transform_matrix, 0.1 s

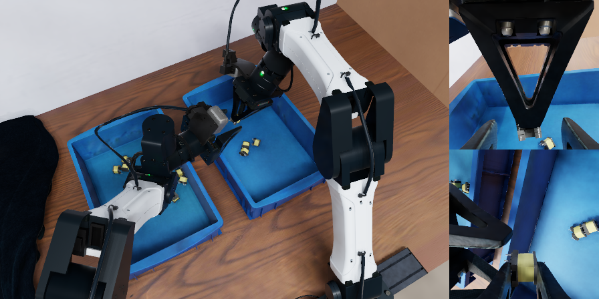R 418 -246 174, 7 49 -87, 22 -86 -46, 15. L 413 -219 169, 19 -97 -12, -97 -17 -19, 46. Camera -16 12 834, 47 -24 -85, -46 -89 0
right matrix: 0.972 0.221 0.075 0.418 0.157 -0.858 0.489 -0.246 0.172 -0.464 -0.869 0.174; gripper: 0.015
left matrix: -0.163 -0.967 0.194 0.413 -0.150 -0.170 -0.974 -0.219 0.975 -0.188 -0.117 0.169; gripper: 0.046

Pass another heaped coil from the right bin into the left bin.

right matrix: 0.972 0.222 0.073 0.418 0.159 -0.858 0.489 -0.246 0.171 -0.463 -0.869 0.173; gripper: 0.009
left matrix: -0.137 -0.972 0.189 0.419 -0.166 -0.166 -0.972 -0.230 0.977 -0.164 -0.139 0.151
